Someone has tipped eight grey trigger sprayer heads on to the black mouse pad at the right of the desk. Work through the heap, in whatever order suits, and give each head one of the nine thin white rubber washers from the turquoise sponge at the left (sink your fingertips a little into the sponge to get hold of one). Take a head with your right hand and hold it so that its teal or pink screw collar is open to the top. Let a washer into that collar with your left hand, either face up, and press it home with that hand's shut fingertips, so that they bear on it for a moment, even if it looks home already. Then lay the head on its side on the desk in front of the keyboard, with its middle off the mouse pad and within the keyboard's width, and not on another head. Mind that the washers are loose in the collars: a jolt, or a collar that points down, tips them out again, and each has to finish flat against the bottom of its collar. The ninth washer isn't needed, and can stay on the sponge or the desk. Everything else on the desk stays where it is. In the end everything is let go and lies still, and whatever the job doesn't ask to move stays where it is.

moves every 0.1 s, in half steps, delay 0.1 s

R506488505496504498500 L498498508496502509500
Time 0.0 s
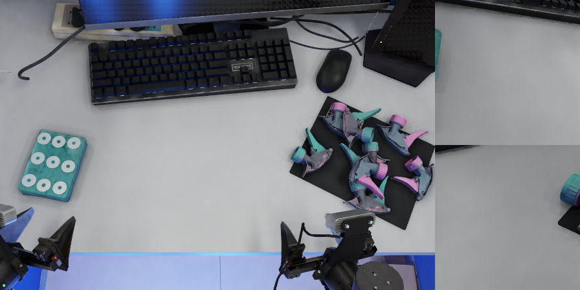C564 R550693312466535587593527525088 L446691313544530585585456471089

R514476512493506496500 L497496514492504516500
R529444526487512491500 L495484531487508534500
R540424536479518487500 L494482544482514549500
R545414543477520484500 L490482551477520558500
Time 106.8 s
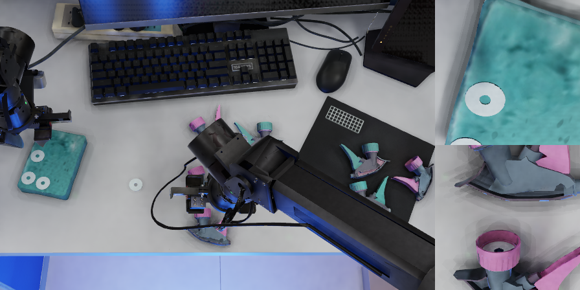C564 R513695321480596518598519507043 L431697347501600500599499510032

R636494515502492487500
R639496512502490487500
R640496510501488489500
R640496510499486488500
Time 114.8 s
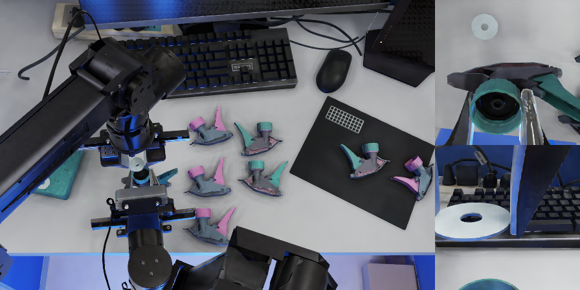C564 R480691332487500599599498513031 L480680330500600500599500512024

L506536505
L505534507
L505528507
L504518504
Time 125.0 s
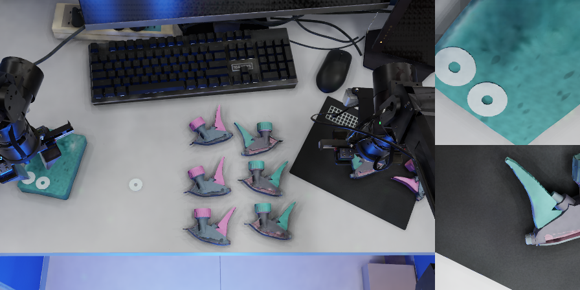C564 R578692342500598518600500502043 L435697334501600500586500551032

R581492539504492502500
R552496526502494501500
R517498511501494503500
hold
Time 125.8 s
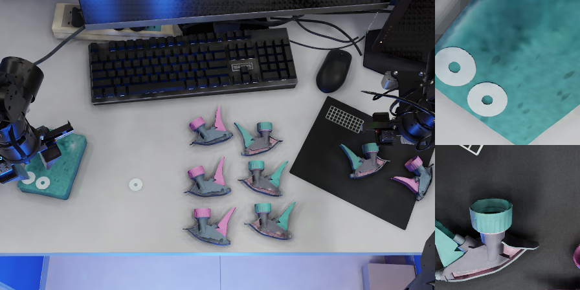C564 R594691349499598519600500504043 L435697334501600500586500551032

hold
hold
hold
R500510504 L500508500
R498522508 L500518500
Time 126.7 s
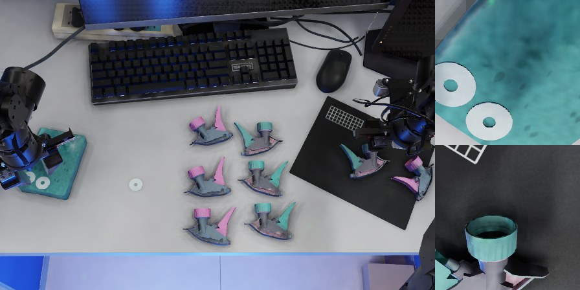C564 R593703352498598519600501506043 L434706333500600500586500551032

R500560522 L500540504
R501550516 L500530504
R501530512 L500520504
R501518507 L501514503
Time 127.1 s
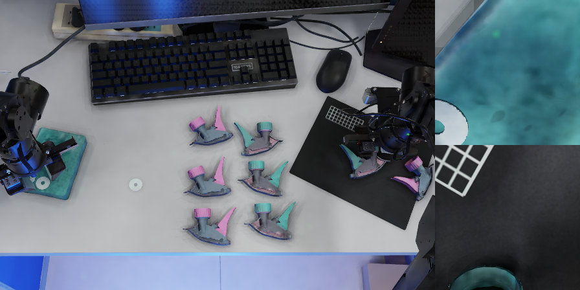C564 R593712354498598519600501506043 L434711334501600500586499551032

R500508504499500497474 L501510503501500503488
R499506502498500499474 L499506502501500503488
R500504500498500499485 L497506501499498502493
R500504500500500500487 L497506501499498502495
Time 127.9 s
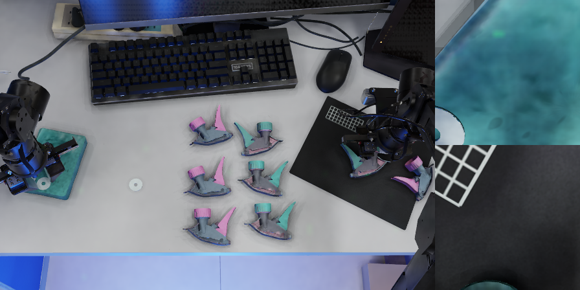C564 R593713355498598519600501505031 L434712334501600500586499551024

hold
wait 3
R500496500 L498496499
R500488500 L498490499
R494464495502498496490 L500472500
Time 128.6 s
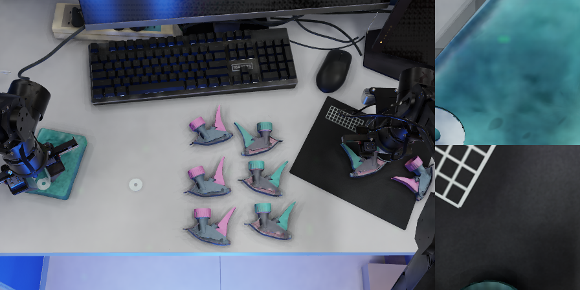C564 R593713355498598520600501505031 L434712334500600500586500551024

R487438491504496496490 L501454498
R455418486516488486490 L515438496501506498500
R428414482528482476490 L529432492500508496500
R398420480538476470490 L544436489498512495500
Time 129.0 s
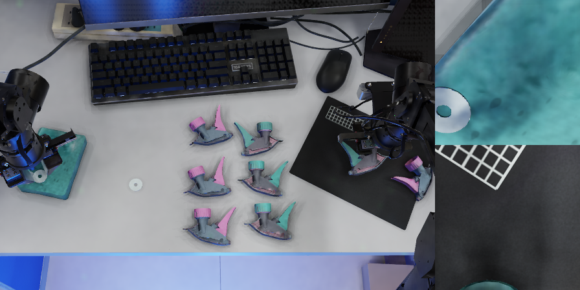C564 R587703353503597526599494511031 L435705335498600501586501551024

R390422483548476466490 L552442486497514496500
R386434483555478472490 L557446484497516496500
R385442484558482478490 L555446485497516496500
R381462487561486486490 L552448486497516496500
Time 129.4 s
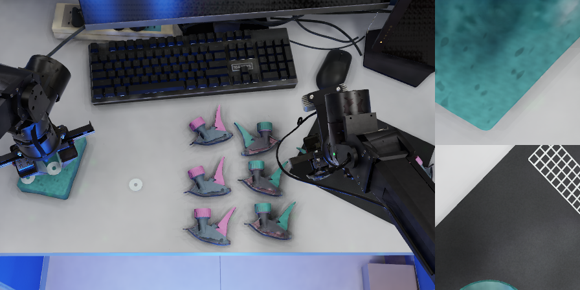C564 R563692347512583554592470525031 L444694335498600502591501542024

R377474487562490493490 L552450486497516496500
R372482487563494503490 L553450484497514496500
R370480486563494512490 L554450482497514496500
R370480486561496522490 L556456483495516497500
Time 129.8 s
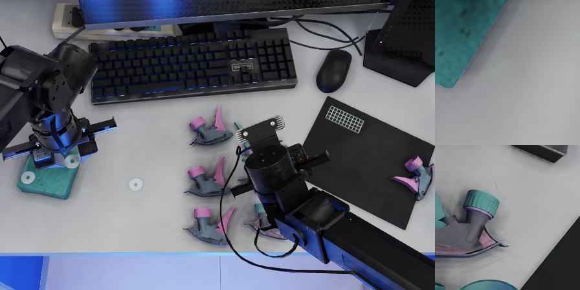C564 R536691342507558581587457523031 L453685334499600503594500533024

R370478486558498527490 L560464483495516497500
R369478484554500536490 L564478481495516497500
R370478482550500543490 L566484480496514498500
R371478480542500550490 L567488482497514496500
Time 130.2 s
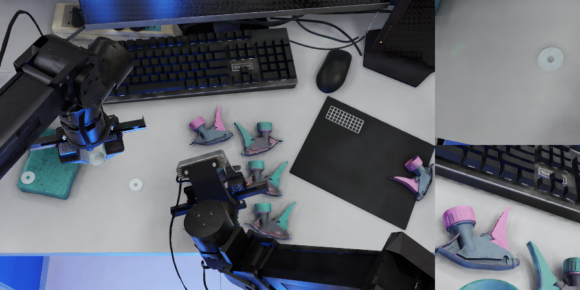C564 R510693338495529596592464515031 L465681333499600502597501523024

R369476479537498555490 L569488483497514496500
R388478482529500548490 L559488485497514496500
R408482483521500542490 L548490484496512498500
R450482493513502527490 L527490487496506498500
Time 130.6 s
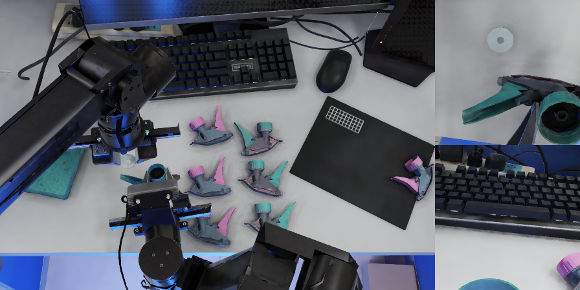C564 R485693333487506599599490514031 L477680332499600502599500514024

R479486498506502514490 L514492489
R496488503504504506490 L505492489
R499490502 L504492491
R499492502 L504492491
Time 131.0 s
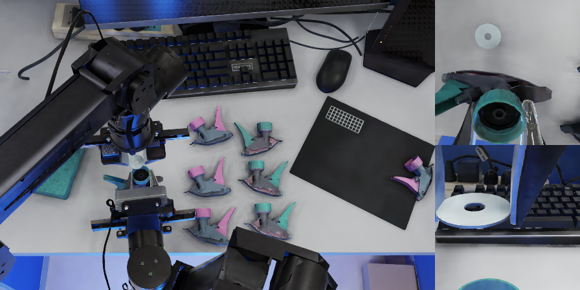C564 R480692332487501599599498513031 L479680331499600502599501513024

R499492502 L503492490
R501492503 L503492490
R501492503 L503492490
R499492502 L504492491
R499494502 L504494493
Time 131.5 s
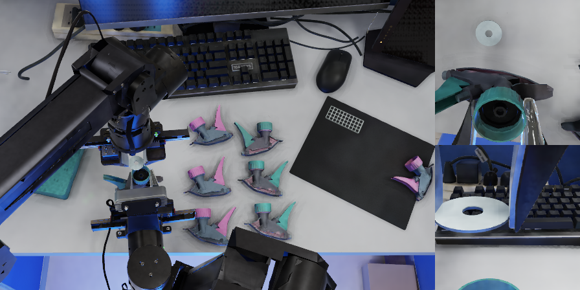C564 R480692332487501599599498513031 L479680331499600501599501513024

R502496501 L502494496
L501496498
hold
hold
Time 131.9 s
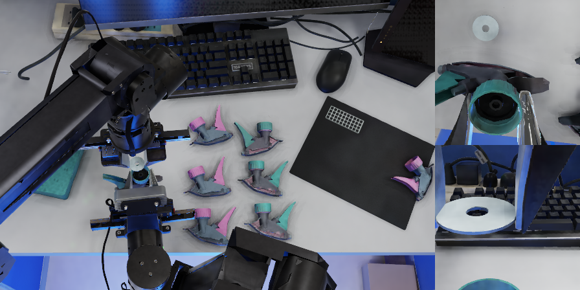C564 R480691332487500599599498513031 L480679330500600500599500512024

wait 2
L502506501
L502512501
L503526504
L505536507
L505534507
L504530504
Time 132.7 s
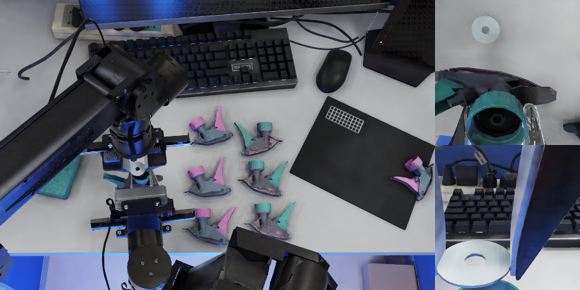C564 R480691332488500599599498512031 L480684330499600499599501512024

L503518504
L503510504
L503504504
hold
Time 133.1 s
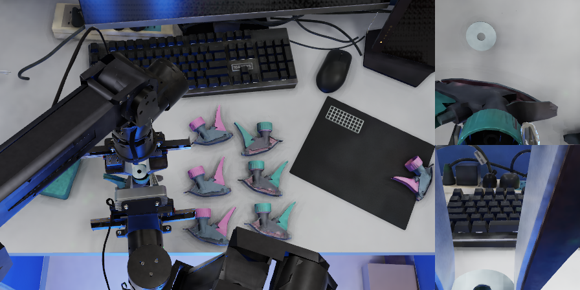C564 R480691332488500599599498512031 L480687330500600500599501512024

hold
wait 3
L500502500500500500514
L500502500500500500506
hold
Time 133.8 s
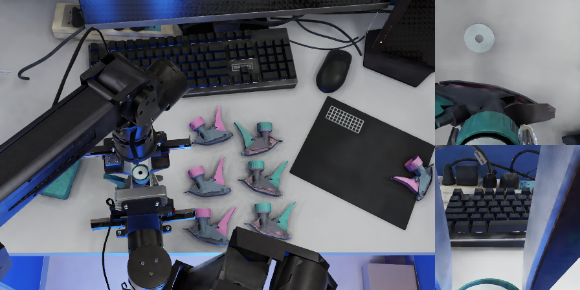C564 R480691332488500599599498512031 L480687330500600500599500512031

hold
hold
hold
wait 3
L498500499500500500479
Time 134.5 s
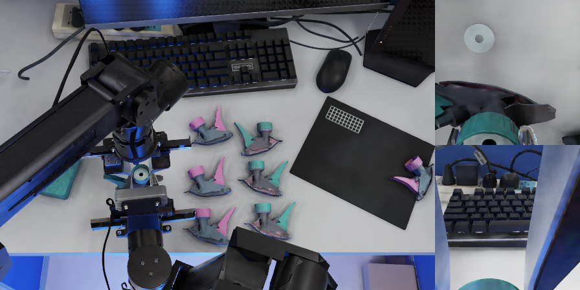C564 R480691332488500599599498512031 L480687330500600500599500512031

L498498499500500500479
L500500500500500500490
hold
L500508500
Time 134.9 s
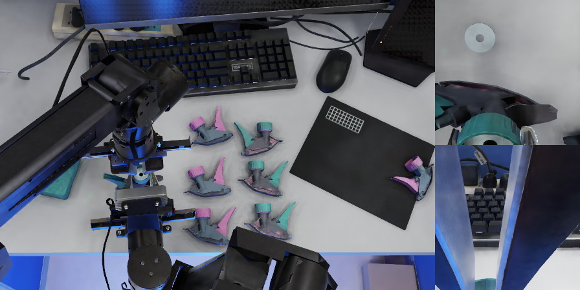C564 R480691332488500599599498512031 L480688330500600500599500512010

L500514500
L500518500500500500491
L502520501501500498491
L501516503
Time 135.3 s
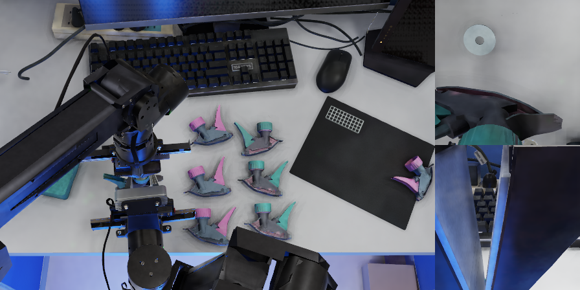C564 R480691332488500599599498512031 L480690330500600499599501512001

L499512502
R497496501 L499510502
R497494501 L497508501
R497494501 L497504501
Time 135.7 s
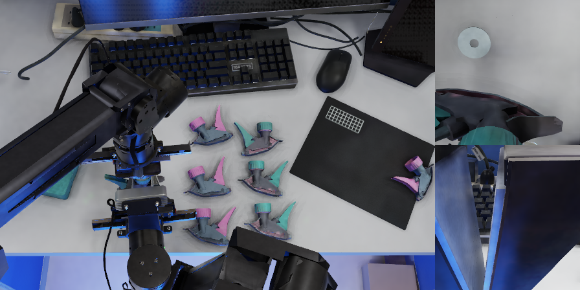C564 R481692332488501599599497512031 L481691330501600500599499512000

R497494501 L497502501
R497496501 L497482501
R497498501 L496466500
R498504499 L496448498
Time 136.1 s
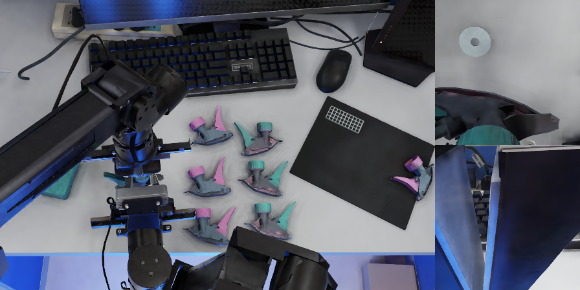C564 R480690333488499599599500512031 L481689331501600501599498512000

R501510498498498495490 L496440496
R501510498498500495490 L494456495
R501506498 L493478492496500504500
R500504500 L496496494
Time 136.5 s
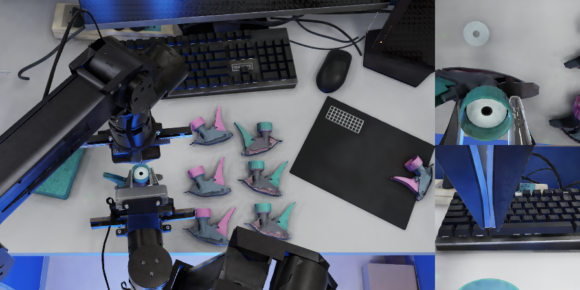C564 R480691332488500599599499512031 L481678331502600502599498512000

L497502496
hold
hold
hold
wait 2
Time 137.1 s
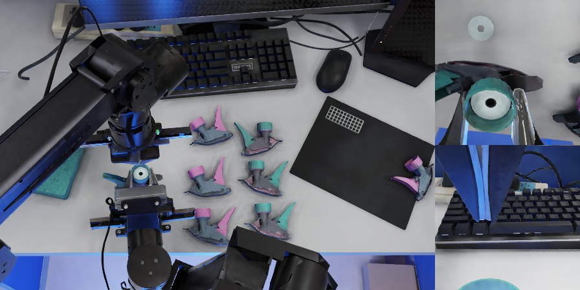C564 R480691332488500599599499512031 L481678331501600501599499512000

hold
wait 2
L483504503502502501532
R500502500498498499490 L464508504500502500532
R503502508496494491490 L425516511503502499522
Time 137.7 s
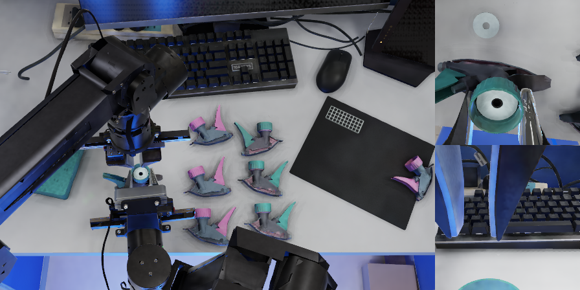C564 R480691332488500599599498512031 L479679330499600499599501512019

R504504513494490486490 L396522519504502497505
R507502526487480478490 L381528523
R509508536480474470490 L377534521504504497500
R510512543469470464490 L379540522504506497500
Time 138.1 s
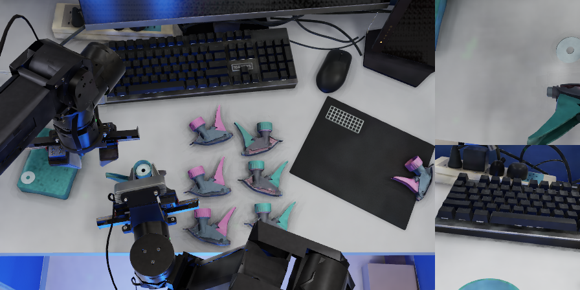C564 R481692336480508598597487521031 L457685332499600498599502514032

R511520541461468462490 L382546521504508497500
R512522539454466466490 L394548518504508497500
R512524538448468469490 L408544519505506498500
R513528536441472475490 L444528514505506498500
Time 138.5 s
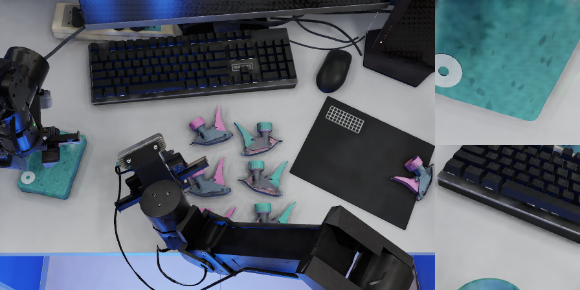C564 R484694345467538586586474544031 L434694335499600498599502513032

R516532530437474479490 L470514510504506497500
R515536523432478484490 L490504506504504497500
R514542521431482485490 L496500503
R515552510433488482490
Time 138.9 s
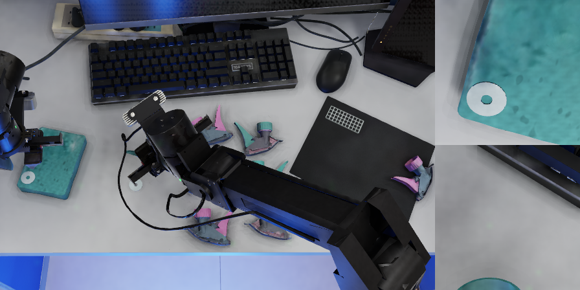C564 R485698354462571560576486564031 L428697336499600499599501511032

R515554501437492479490
R513556491447496476490
R512554486456498471490
R510546485466498474490
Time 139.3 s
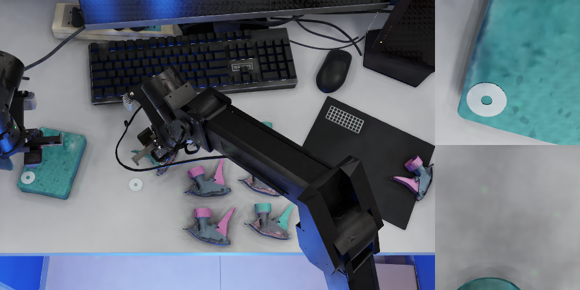C564 R487707356472591529573500568031 L428697336499600499599501511032

R510538485471498477490
R509524487481500484490
R508514488486500488490
R508512488490500493514
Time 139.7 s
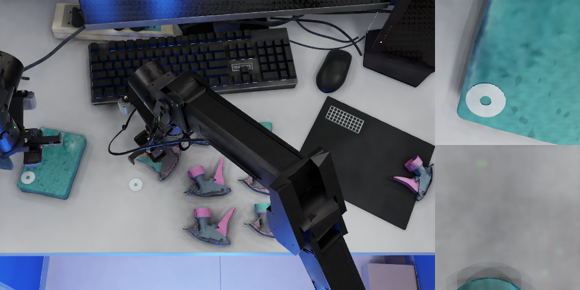C564 R487713356483597516573501569031 L428697336500600500599500510032

R508510488492500494514
R507506490494500495510
R504500493
R504482496
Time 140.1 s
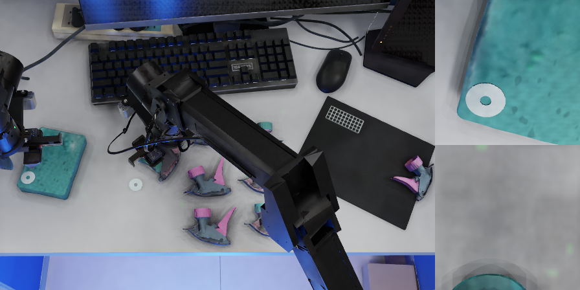C564 R488715354486598512572502569043 L428697336500600500599500510032

R504468496
R504442496
R505422494
R506424492
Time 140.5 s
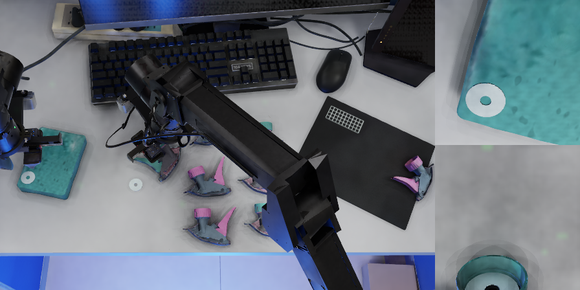C564 R488708354486598512572502569044 L428697336500600500599500510032

R506432492
R508458493
R508484493
R505500494
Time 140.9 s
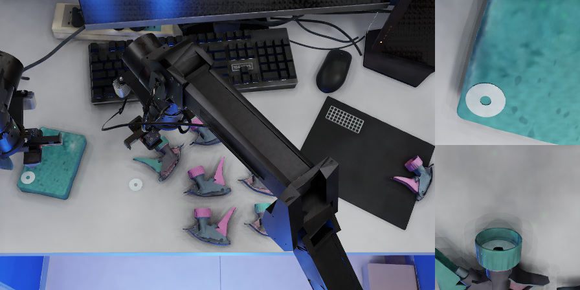C564 R488697354485598513572502569044 L428697336500600500599500510032

R504500497
R504500497
R504500497
R504500497
hold
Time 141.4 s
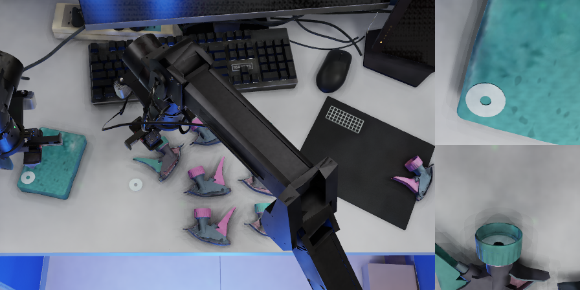C564 R488697354486598512572502569044 L428697336500600500599500510032

hold
hold
hold
R519498498
R538498497503502499500
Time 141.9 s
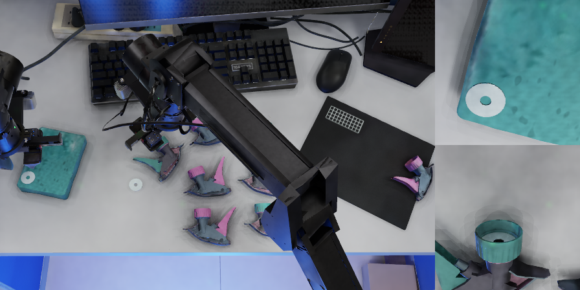C564 R489698353487599511572502569044 L428697336500600500599500510032

R578488497507502499500
R609482501509504500500
R629482502510504498500
R634486500511502496500
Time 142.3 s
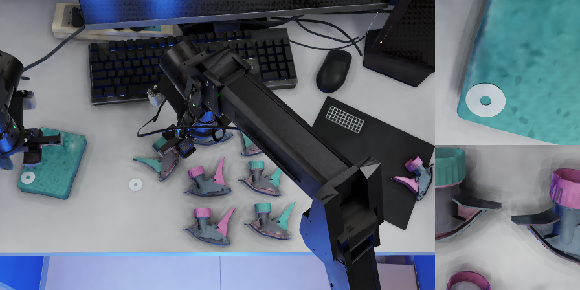C564 R507697351490599512574500567044 L428697336500600500599500510032

R634486496510500494500
R632486495509500496500
R635488494507500495500
R637490495505500494500
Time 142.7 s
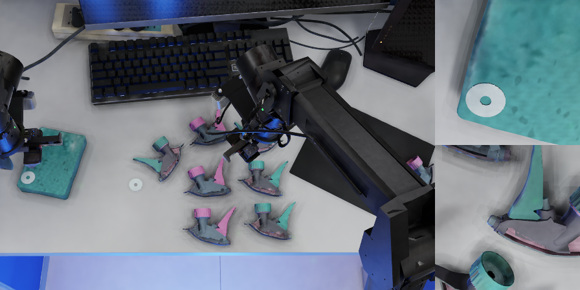C564 R534695349494599516576494564044 L428697336500600500599500510032

R636490492506500492500
R637490491504500491500
R637490491504500493500
R637492491502498492500
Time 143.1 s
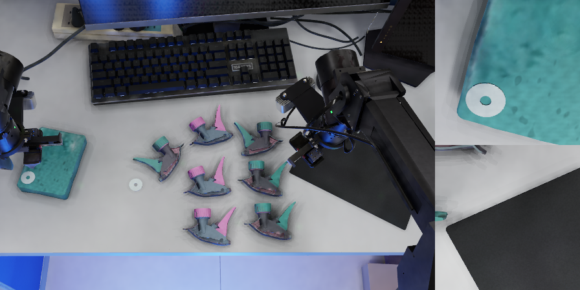C564 R562693347500598518578489561044 L428697336500600500599500510032

R637492491502498492500
R633492489502498492500
R634492487499498493500
R633492489499498493500
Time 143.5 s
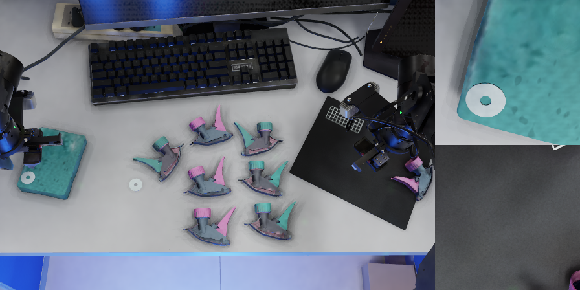C564 R590692344506598518579484559044 L428697336500600500599500510032

R611494493500498496500
R586498494500496496500
R544498497
R515500501
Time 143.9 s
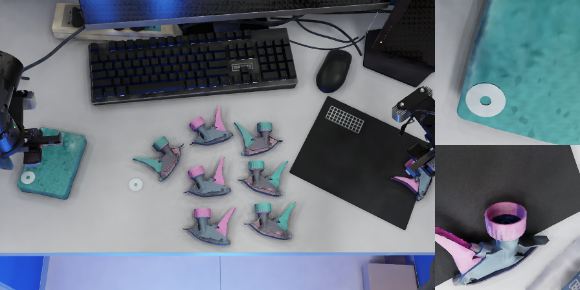C564 R611691342511598517579481558044 L428697336500600500599500510032

R502500505
R499500506
R500500504
R500498504
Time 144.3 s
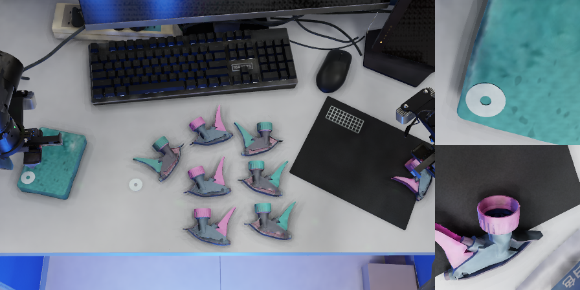C564 R612691342510598517578481559044 L428697336500600500599500510032

R500498504
hold
hold
hold
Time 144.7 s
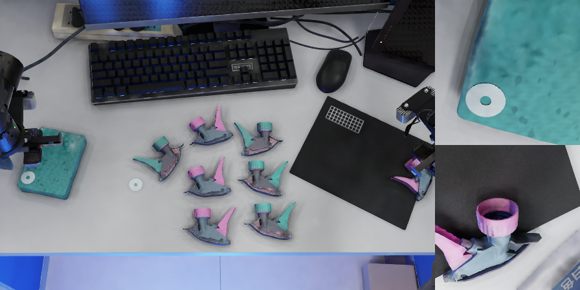C564 R612690342510598518578481560044 L428697336500600500599500510032

hold
R500512504 L499510502
R503526508 L499518502
R504552513 L496536503
R504572518 L494552504
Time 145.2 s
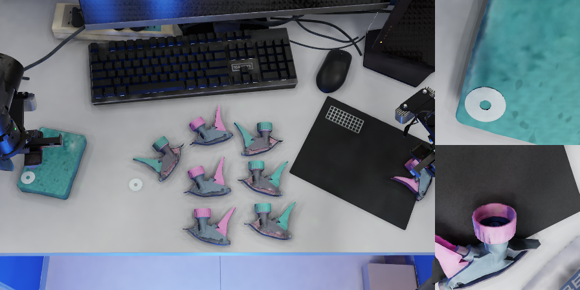C564 R613694343510598518578481560044 L428699336500600500599500510032

R506578519 L493558505
R508574520501500498500 L496552507
R506558519 L499540506
R504546513 L500530504
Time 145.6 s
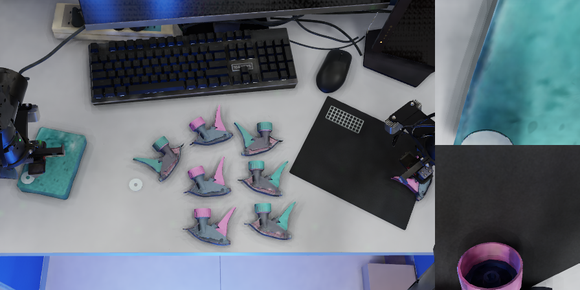C564 R614708346509598517578482560044 L427709336500600500599500511032

R503528508 L501518503
R503518504 L501512503
R502508501500502500474 L501510503500500500487
R500504500498502499474 L499508502500500500487
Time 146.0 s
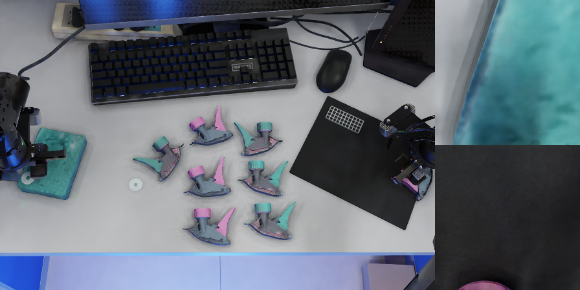C564 R614713348509598518578482560038 L427711336500600500599500511029

R499502497498502499485 L499506502500500500493
R499502497498502499487 L500506500
R499502497498502499487 L500506500498502499495
R499502497498502499487 L500504500498502499495
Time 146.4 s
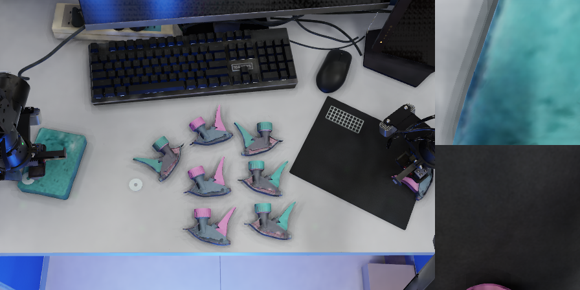C564 R614714348510598518578482560031 L427712336500600501599500510024

L500504500500500500506
hold
hold
hold
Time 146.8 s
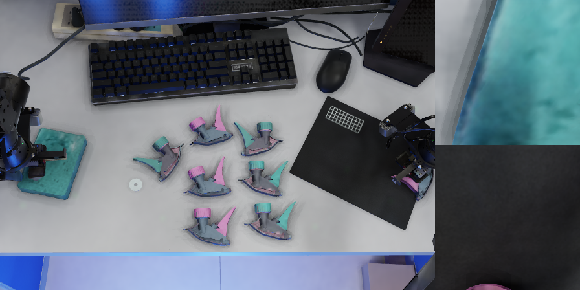C564 R614714348510598517578481560031 L427712336500600500600500510024

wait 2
R499494497 L500496500
R499486497 L500490500
R489462495503500499490 L500472500
R483438498506498496490 L500452500
R453422496514498489490 L511440496
